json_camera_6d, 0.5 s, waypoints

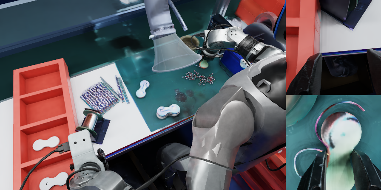R 264 -152 843, 4 23 97, 100 7 -6, 22. L -142 166 540, -21 -7 97, 94 -30 18, 40. Camera 642, 0 -54 -84
{"right": {"position": [0.264, -0.152, 0.843], "rotation": [0.087, -0.970, 0.227, 0.995, 0.075, -0.062], "gripper": 0.022}, "left": {"position": [-0.142, 0.166, 0.540], "rotation": [-0.277, -0.953, -0.127, 0.937, -0.297, 0.183], "gripper": 0.040}}

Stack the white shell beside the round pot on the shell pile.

{"right": {"position": [0.264, -0.152, 0.843], "rotation": [0.086, -0.970, 0.228, 0.995, 0.074, -0.061], "gripper": 0.000}, "left": {"position": [-0.199, 0.193, 0.527], "rotation": [-0.703, -0.672, -0.233, 0.548, -0.721, 0.424], "gripper": 0.041}}
